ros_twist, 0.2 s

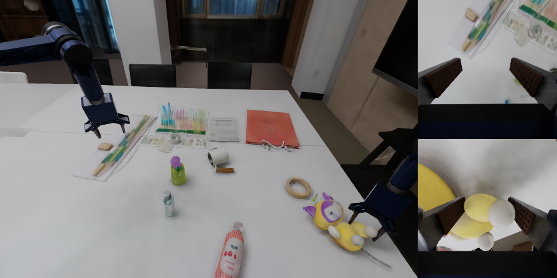R 350 -521 45, -16 20 -97, -76 -64 0, 65. L 619 337 265, 35 15 -92, 38 -92 0, 75. Base. Camera 19 2 688, 80 -2 -60, -3 -100 0

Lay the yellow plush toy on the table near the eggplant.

right_twist: {linear: {x: 0.000, y: 0.000, z: 0.000}, angular: {x: 0.00, y: 0.00, z: 0.00}}
right_gripper: {position: 0.049}
left_twist: {linear: {x: 0.000, y: 0.000, z: 0.000}, angular: {x: 0.00, y: 0.00, z: 0.00}}
left_gripper: {position: 0.075}
cmd_vel: {linear: {x: 0.000, y: 0.000}, angular: {z: 0.00}}
